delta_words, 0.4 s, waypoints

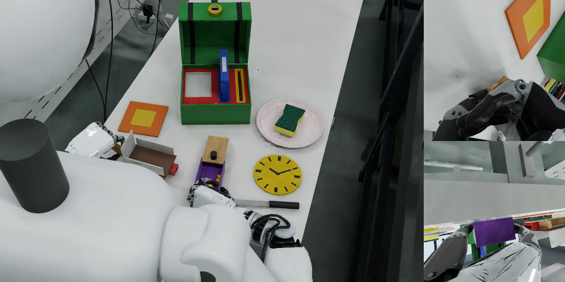R -15 923 601, -12 42 90, -99 -14 -7, 65, tips 10 88 190, 10 178 202, -6 116 148, -24 121 145, -43 126 152. L -237 895 699, 61 74 28, 54 -65 54, 19, tips 37 108 187, 39 160 195, 43 120 148, 60 122 142, 74 130 132. Camera 938, 0 77 63, 100 0 0

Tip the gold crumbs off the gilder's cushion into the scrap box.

R right 0 tipaway 0 close 47t500500500i500500500 L left 1 down 15 tipaway 0 close 19t500500500i500499500
